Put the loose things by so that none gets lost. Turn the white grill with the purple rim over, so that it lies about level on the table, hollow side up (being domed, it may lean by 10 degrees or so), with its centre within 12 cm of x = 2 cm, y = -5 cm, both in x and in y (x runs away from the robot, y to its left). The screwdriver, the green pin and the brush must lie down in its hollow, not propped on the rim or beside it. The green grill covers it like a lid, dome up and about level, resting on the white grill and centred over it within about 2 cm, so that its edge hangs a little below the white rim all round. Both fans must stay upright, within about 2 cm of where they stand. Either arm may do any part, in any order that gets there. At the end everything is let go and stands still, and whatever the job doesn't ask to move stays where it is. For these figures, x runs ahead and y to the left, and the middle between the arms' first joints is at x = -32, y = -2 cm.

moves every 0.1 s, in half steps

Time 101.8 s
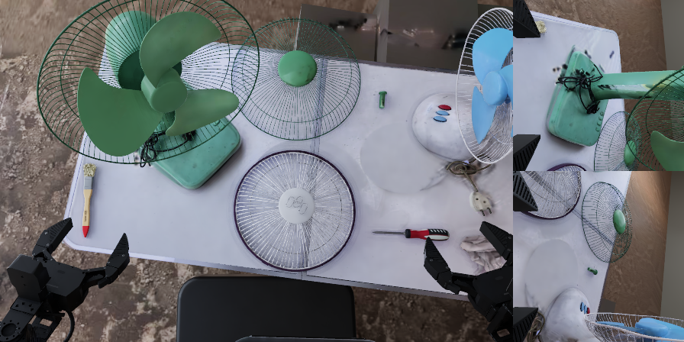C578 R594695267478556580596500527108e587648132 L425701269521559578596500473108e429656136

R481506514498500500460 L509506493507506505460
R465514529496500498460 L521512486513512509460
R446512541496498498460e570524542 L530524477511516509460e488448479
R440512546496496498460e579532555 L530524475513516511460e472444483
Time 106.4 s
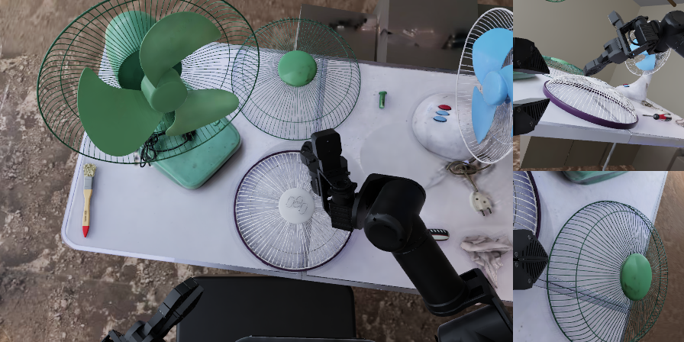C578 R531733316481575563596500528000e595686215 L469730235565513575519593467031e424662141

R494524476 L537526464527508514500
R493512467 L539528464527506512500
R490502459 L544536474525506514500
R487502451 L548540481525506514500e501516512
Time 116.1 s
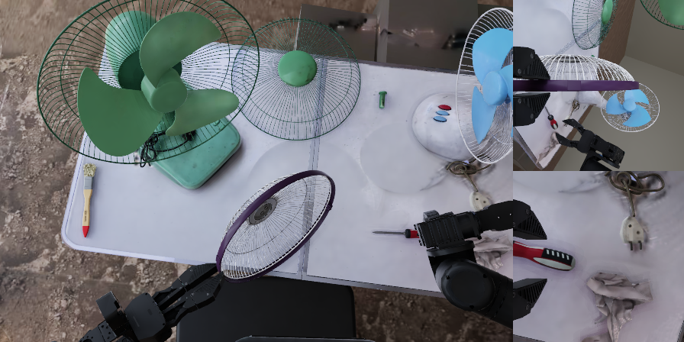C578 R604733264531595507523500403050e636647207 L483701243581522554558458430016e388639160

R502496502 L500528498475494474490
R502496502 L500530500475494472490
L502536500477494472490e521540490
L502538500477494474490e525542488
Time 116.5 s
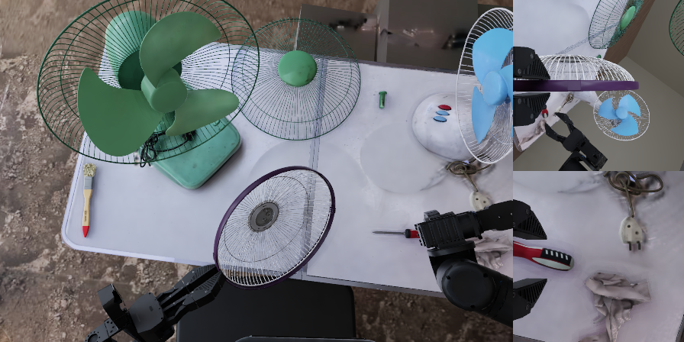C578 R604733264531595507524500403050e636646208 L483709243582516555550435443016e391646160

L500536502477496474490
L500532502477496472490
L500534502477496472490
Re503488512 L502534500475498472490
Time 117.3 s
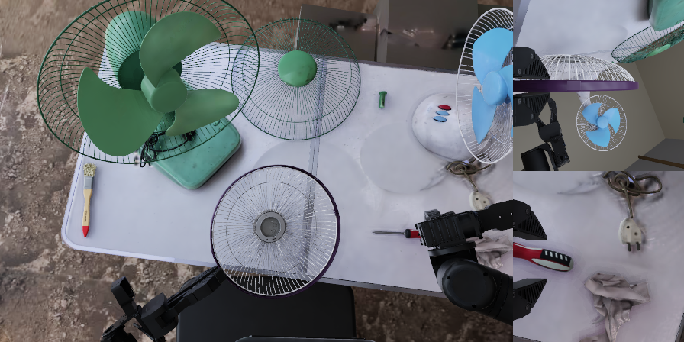C578 R604733264531595508523500403050e637644210 L482723243583504555520405476016e397659162

L500514502484500483490
L502510502485500485490
L502510500478500480490
L502510500474500478490
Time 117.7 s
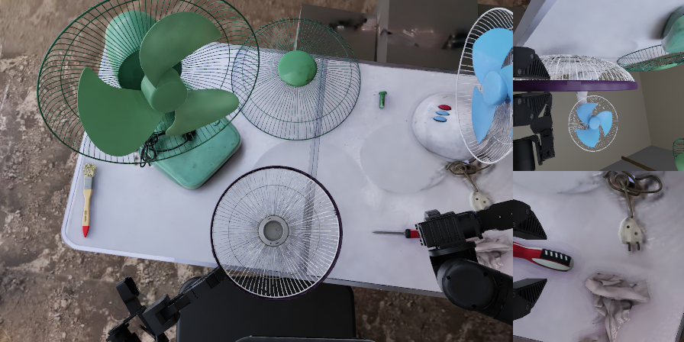C578 R604733264531595508523500403050e637644210 L482726243583501556507401491016e397661163

Re501490510 L500506500472500479490
Re501490512 L500506500485502487490
L502508500e510510497
L502508502e514512495
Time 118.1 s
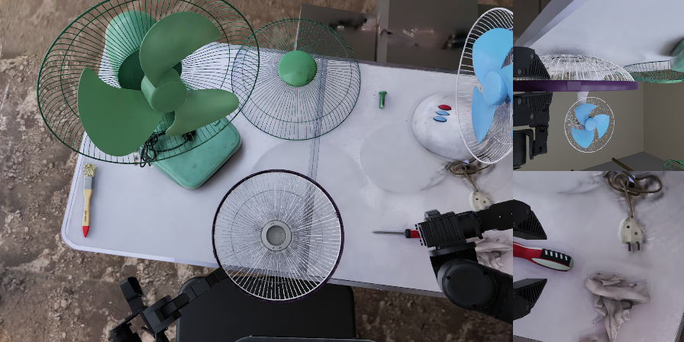C578 R604733264531595508523500403050e637643211 L483728243584501555500400501016e397662165

L498506504
L498506504
L502504502
hold
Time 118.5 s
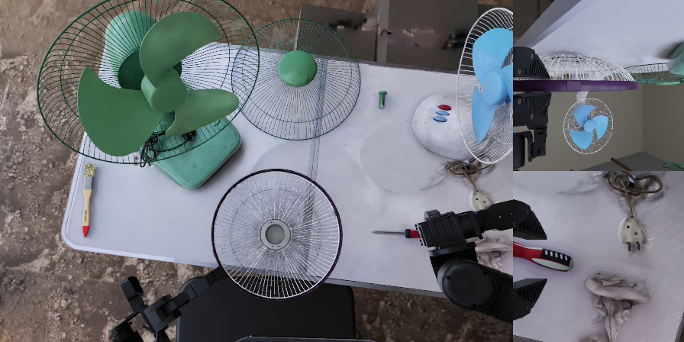C578 R604733264531595508523500403050e637643211 L482730243584501555500400501016e399664165

hold
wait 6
L500498500500500500534
L500500500500500500534
L498502498500500500529
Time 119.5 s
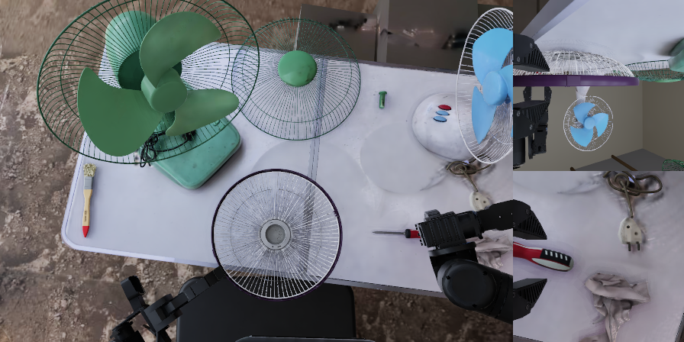C578 R604733264531595508523500403050e637643211 L483729243584499555499400500041e399664165

L498504498498500500513
L498506498
L498506500
L498506500
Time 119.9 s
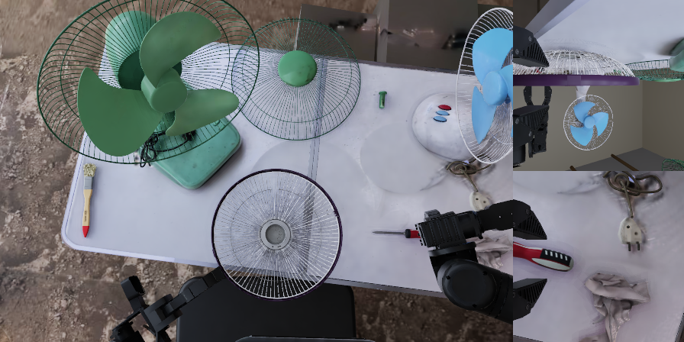C578 R604733264531595508523500403050e637643211 L483729243584499555498400500049e399664165

L498506500
L498506500
R500506502500510500500 L485506489
R502512502500518500500 L470504481
R501522506502524500500 L452506478501498506500
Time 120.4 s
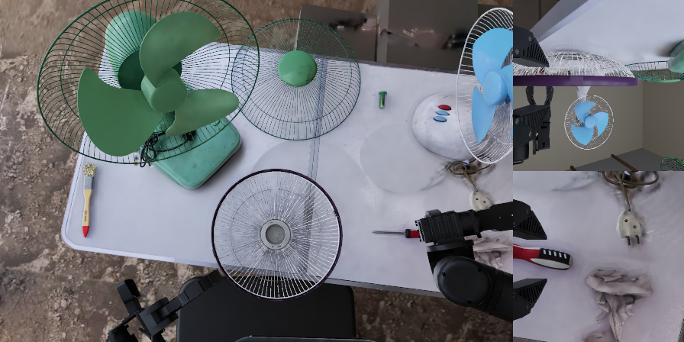C578 R605734264531595505517500401050e636645212 L481729241584499555498400501049e398663164

R503528506502530500500 L440504482501498510500
R505536506500524502500 L435504496498498520500
R509538505500516500500 L433502512499498528500
R510532503500508500500 L436496526501498532500
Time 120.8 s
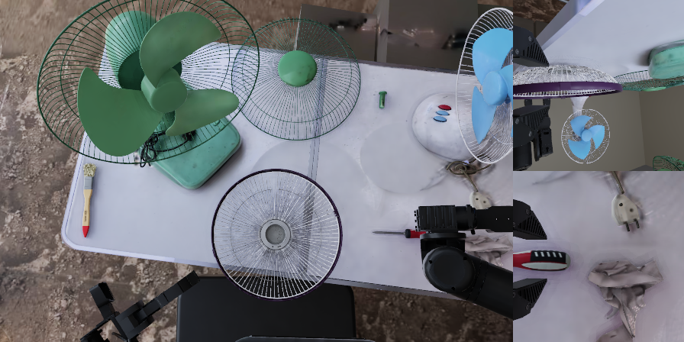C578 R606741265532595501499501400050e632651214 L466730242582513556515401501049e390652165

R506530499e497500510 L437498534499498534500
R506520497e499494514 L460496524500500522500
R506512499 L460496522500500522500e488464497
R504512502 L446500529499498532500e486454497
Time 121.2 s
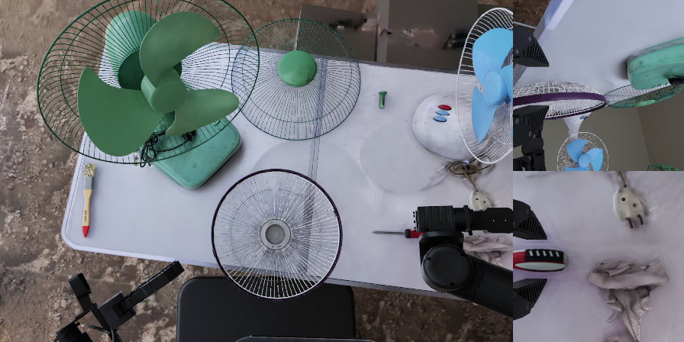C578 R607745265532595501499501400050e632651216 L456730248577529557534406502049e385643167

R502510500 L456494526502498524500
R498506498 L460494524502500522500
R498504498 L445500531499498532500
R498504498e499492514 L458496528500498524500
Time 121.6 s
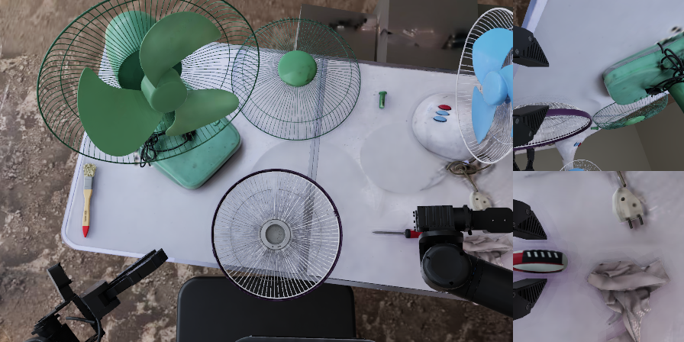C578 R607746265532595500499501400050e632652216 L447729254569543558551414502049e383635168

R498504498e500490516 L460494524500500522500
R500498504 L446498529499498530500
L458494528502498524500
L458496526502498524500
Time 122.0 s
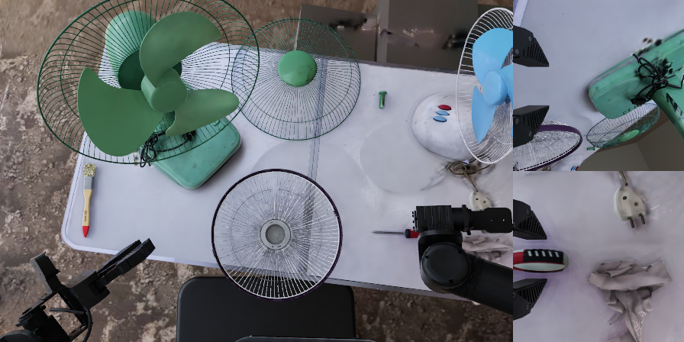C578 R607746265532595500499501400050e632651218 L438729259560554559565424503049e382630167

L445498531499498532500
L458494526500500522500
L458494526502500522500
Re501492512 L445500531501498532500e503494492
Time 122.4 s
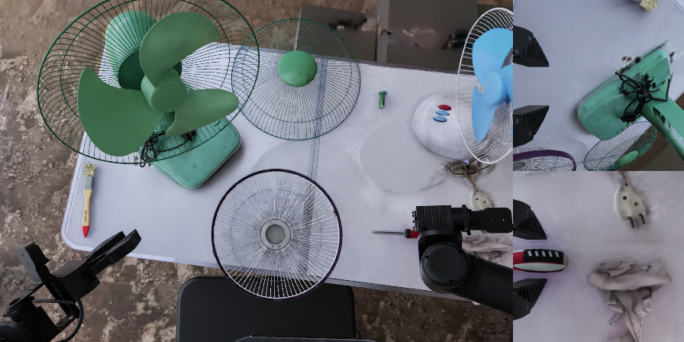C578 R607746265532595500499501400050e632650218 L428730264548565559579439504049e382628167

Re501490514 L458494528502498522500e503496492
L459490530502498522500
L443496535499498532500
L460494528500498522500
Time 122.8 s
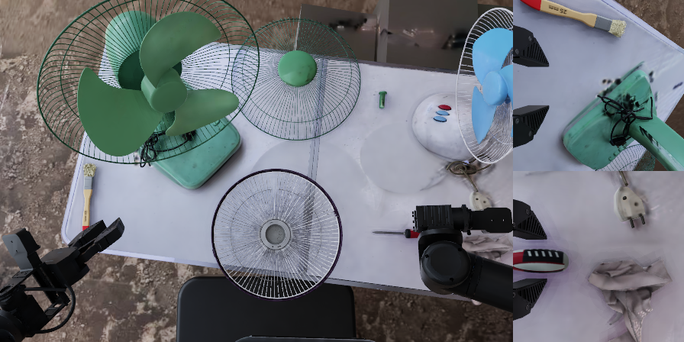C578 R607746265532595500499501400050e632649219 L419729270535572560588453506049e382627167

L462494526502500522500
L445498531499498532500
L460494528500498522500
L463492530502500522500
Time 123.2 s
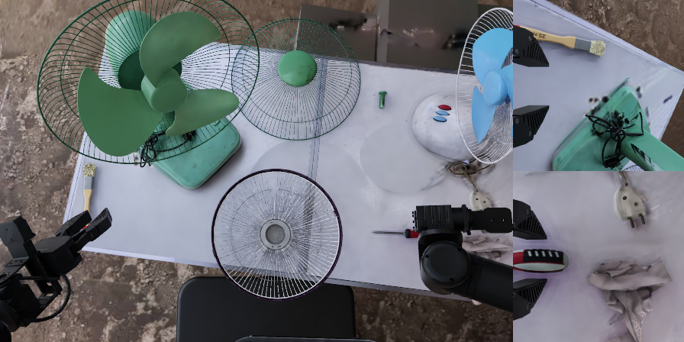C578 R607746265532595500499501400050e632649219 L410728276520577560595470507049e381626169

L445496533501500532500
Re501492510 L461494530500500522500
Re501492512 L464500527500498520500
L459506532500498524500
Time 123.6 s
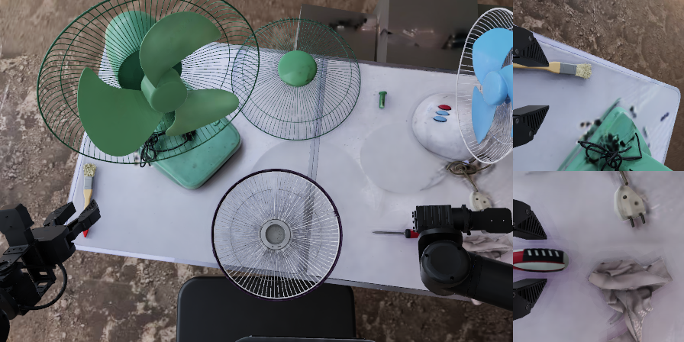C578 R607746265532595500499501400050e632648221 L401729281505580560599488508049e379626173

L465504531502500520500
L478510526501500512500
L486516521501500508500
L492518517
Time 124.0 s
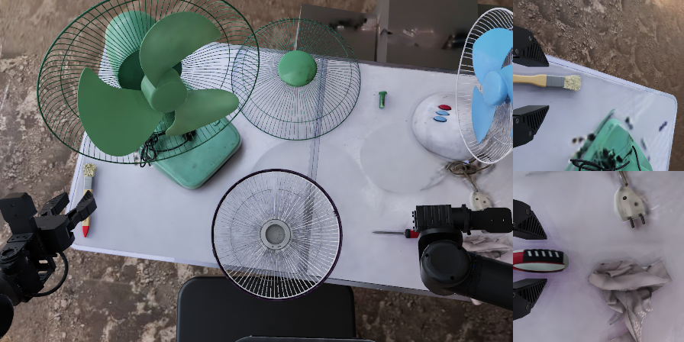C578 R607746265532595500499501400050e632648221 L397731286499580561600496508049e378628179

L491516513498498504500
L491512511
L495510511
L495510509500500502500
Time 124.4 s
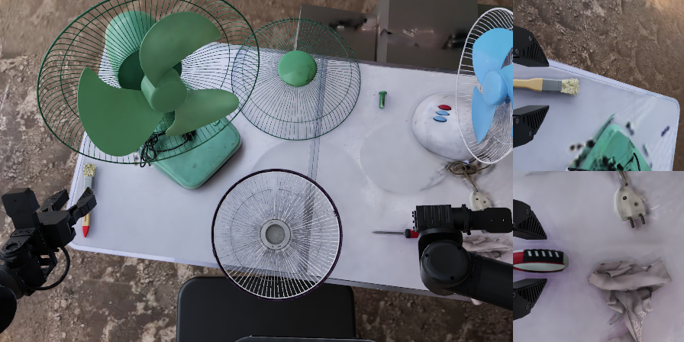C578 R607746265532595500499501400050e632648221 L396733289497580560600498509049e377629183

L497508508
Re499492510 L495508507500500504500
Re499492510 L493508507
L496506504
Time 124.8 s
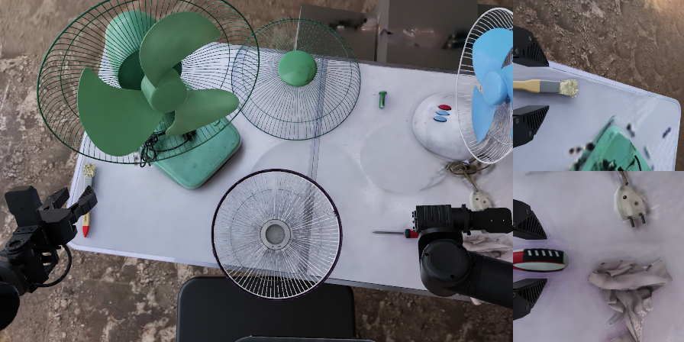C578 R607746265532595500499501400050e632647222 L395735290496580560600499508049e376629185

hold
hold
hold
R500500500500500500460
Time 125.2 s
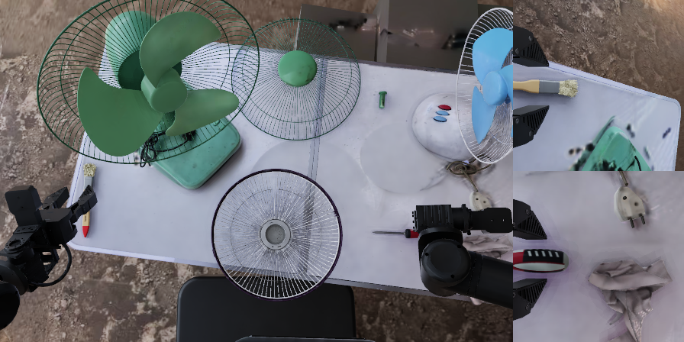C578 R607746265532595500499501400046e632647222 L395735290496580560600499508049e376629185

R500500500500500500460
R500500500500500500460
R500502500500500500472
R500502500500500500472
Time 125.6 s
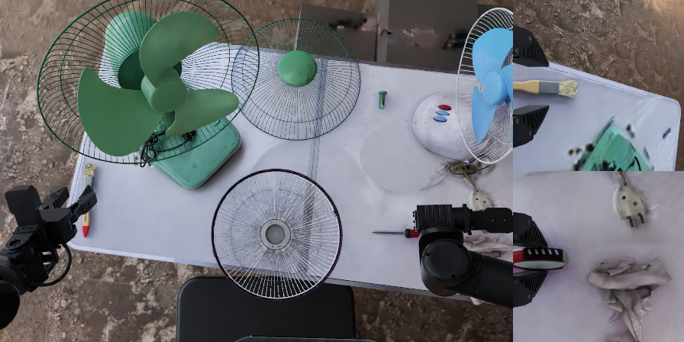C578 R607746265532595500499501400029e633646222 L395735290495580560600499508049e376629186

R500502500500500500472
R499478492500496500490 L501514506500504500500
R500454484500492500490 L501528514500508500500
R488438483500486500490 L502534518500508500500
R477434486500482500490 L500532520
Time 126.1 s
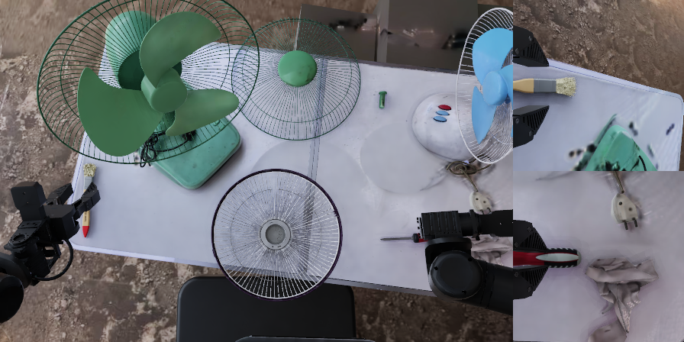C578 R607738262532595502504501400016e635642220 L395739293498579561600499505049e375630191

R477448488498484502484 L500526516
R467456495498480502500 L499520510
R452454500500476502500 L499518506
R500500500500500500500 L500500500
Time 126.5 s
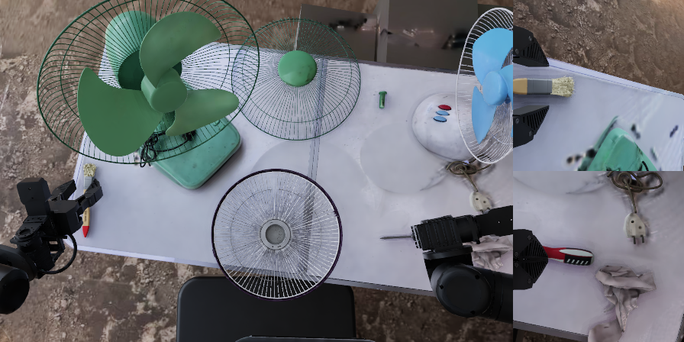C578 R600728261530595506518500402000e636639219 L395744295498580561600500504049e375631198

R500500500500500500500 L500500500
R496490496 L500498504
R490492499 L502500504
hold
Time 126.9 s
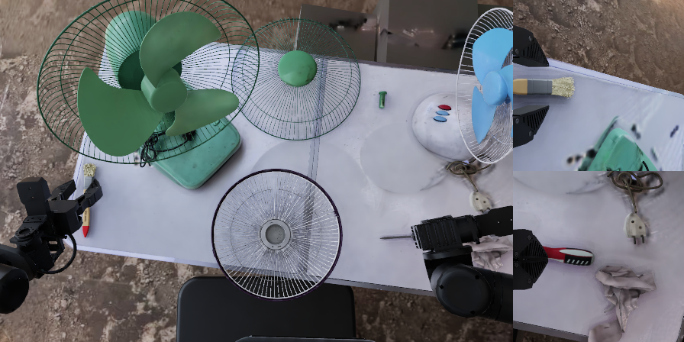C578 R600728261530595506519500402000e637638219 L395743296498580561600500504049e375631199

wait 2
R502510504499504506540 L500504502
R505520508499508512540 L500508502
R513530511498512520540 L500512502
R517542512496516526524 L500516502
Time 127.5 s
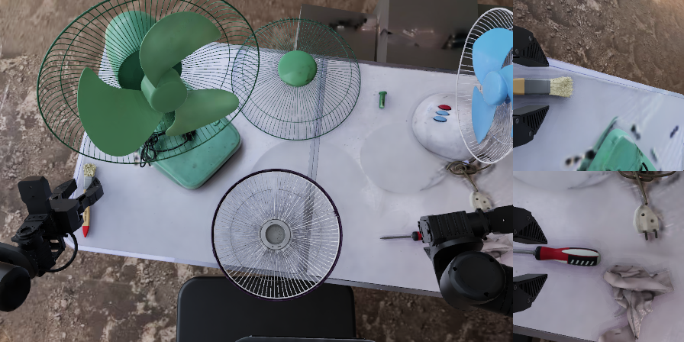C578 R600734262518598502513500401041e638636216 L395745297498579561600499504049e375631201

R517522512499512514512 L500512498
R515518509500506504505 L500506496
R504530504499504506500 L502504496
R506530501499504506500 L502502498
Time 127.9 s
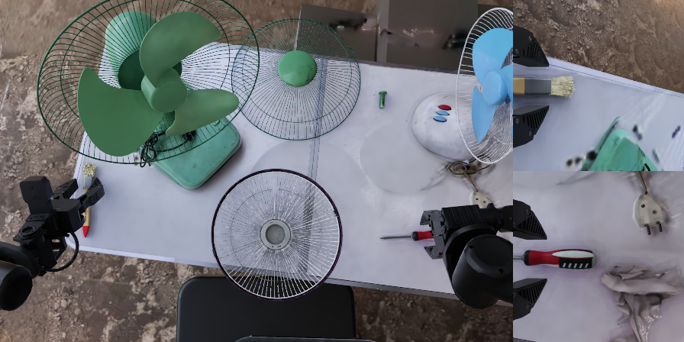C578 R602739264512599502508501400049e639634215 L395746297498579561600499504049e375631202

R502524502
R502520498
R498520496
R498518496
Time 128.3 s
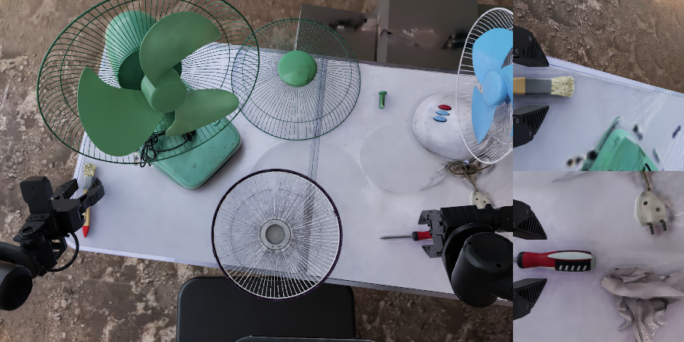C578 R602743264511599502508501400049e639635215 L395746297498579561600499504049e375631202

R500514496
R500514496
R500514496
R498514496
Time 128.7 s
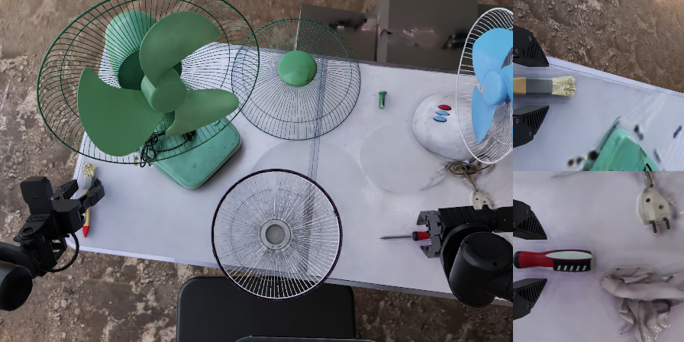C578 R602745264511599502508501400049e638636215 L395746297498580561600499504049e375631202

R498512498
R498508496
R500504496
R500502496
Re499508494
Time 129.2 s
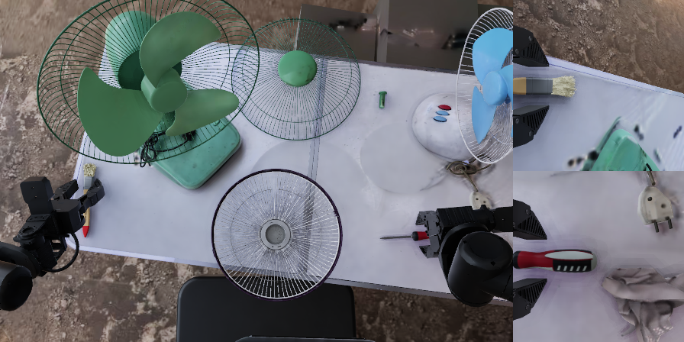C578 R602746264511599502508501400049e638637216 L395746297498580561600499504049e375631202

Re499508494
R500502498
hold
hold
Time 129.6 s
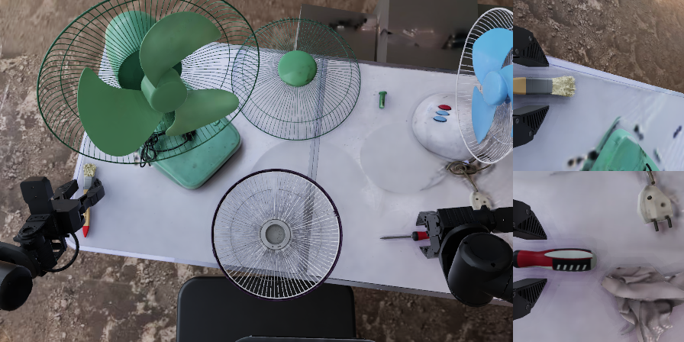C578 R602746264511599502508501400049e638637215 L395746297498580561600499504049e375631202

hold
hold
R500502498500500500460
R500502498500500500460
R500500500500500500460
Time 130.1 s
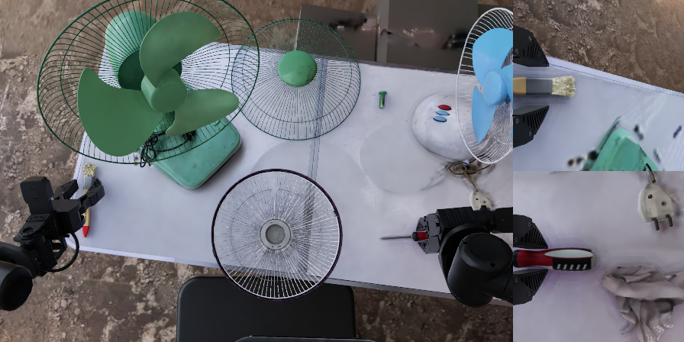C578 R602746264511599501508500400026e638637215 L395746297498580561600499504049e375631202

R500500500500500500475
R500500500500500500475
R500500502500500500475
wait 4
R500484500
R500466500
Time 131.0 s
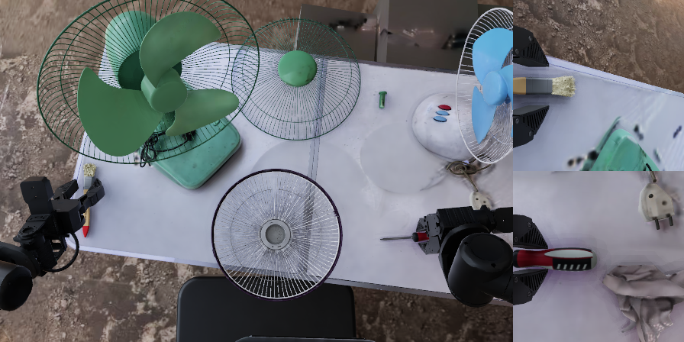C578 R602745263511599501508500400026e638637215 L395746297498580561600499504049e375631202

R492444505502494500490
R486432505502490500490
R462430504502486502490
R444432505502482502490
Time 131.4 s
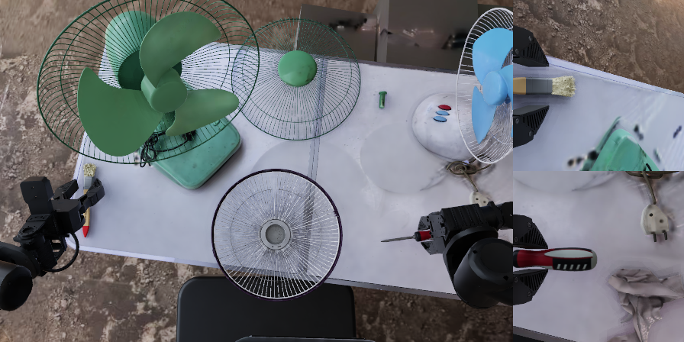C578 R597732263511599501516500401026e639633214 L395746297498580561600499504049e375631202

R434448504500480502490
R432462502500482502490
R432468498500482502490
R428474499500482502490
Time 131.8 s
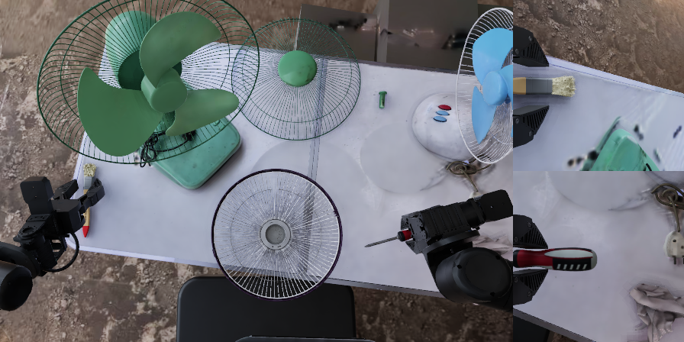C578 R584723263511599502529499404026e637637219 L395746297498580561600499504049e375631202

R426480501500480502490
R426484499500480504490
R426490499500480504490
R424494499500480502490
